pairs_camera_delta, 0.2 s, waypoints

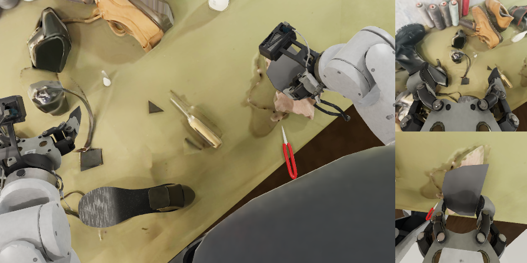R 210 -107 1009, -20 0 98, 66 -74 14, 75. L -266 -23 829, -17 -67 72, 97 -24 1, 121. Camera 1037, 0 -17 -99

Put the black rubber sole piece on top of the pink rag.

R: position x=+0 y=+0 z=+5 rotation rx=-0.3 ry=+1.0 rz=+0.0 grip=-10
